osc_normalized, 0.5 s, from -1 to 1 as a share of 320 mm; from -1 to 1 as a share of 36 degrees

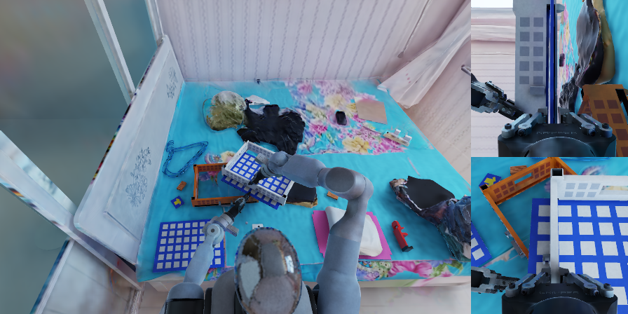R 626 -24 198, 26 40 -88, 84 -55 0, 12. L 582 -21 155, 77 -63 -1, 0 1 -100, 17. Camera -120 66 1236, 67 -1 -74, -2 -100 0

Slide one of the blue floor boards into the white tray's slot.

[0.000, 0.000, 0.000, 0.000, 0.000, 0.000, 1.00, -0.069, -0.018, -0.004, 0.000, 0.000, 0.000, 0.67]
